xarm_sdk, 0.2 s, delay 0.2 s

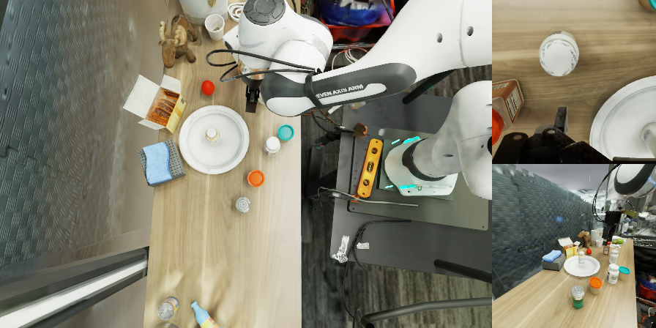R 524 -76 142, 4 3 -100, -7 100 3, 78. Camera 473 254 932, 4 -17 -99, -98 -18 -1
arm.set_servo_cartesian([523.9, -75.7, 141.5, 178.5, 2.1, -175.8])
arm.set_gripper_position(802)

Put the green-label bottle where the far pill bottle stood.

arm.set_servo_cartesian([569.7, -24.0, 142.3, 179.8, 0.3, -176.5])
arm.set_gripper_position(798)
